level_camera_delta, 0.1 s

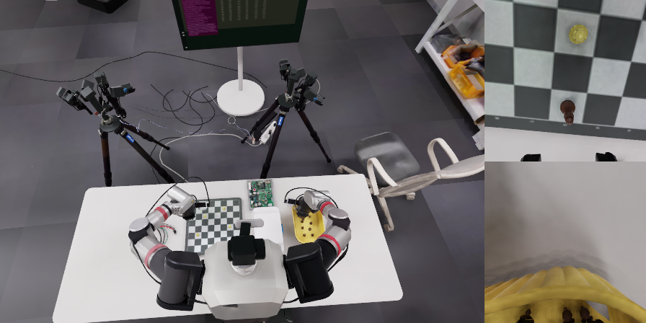R 331 1459 473, -17 99 4, 24 0 97, 30. L -303 1395 439, -1 100 0, 19 0 -98, 30. Camera 1497, -1 88 48, 100 1 0

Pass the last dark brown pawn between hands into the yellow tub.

R500499501500500500500 L500501500500500500501
